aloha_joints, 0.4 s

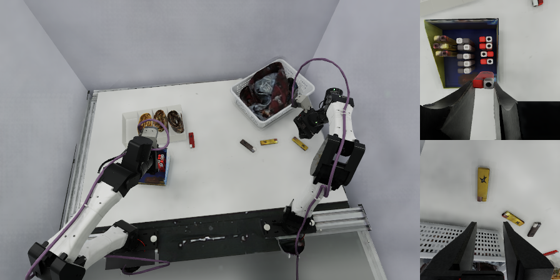R joints -26 106 89 -63 -24 -66, 350 -432 118, 31 29 -90, -67 74 0, 40. L joints -32 60 53 -40 -15 -16, 254 190 179, 70 -13 -71, -18 -98 0, 23. Camera -128 -1 987, 48 -3 -87, -9 -100 -2
[-0.557, 1.046, 0.929, -0.702, -0.259, -0.274, 0.25, -0.451, 1.845, 1.548, -1.102, -0.417, -1.151, 0.44]

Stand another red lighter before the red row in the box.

[-0.552, 1.055, 0.930, -0.691, -0.266, -0.275, 0.13, -0.484, 1.902, 1.395, -0.897, -0.321, -1.091, 0.45]
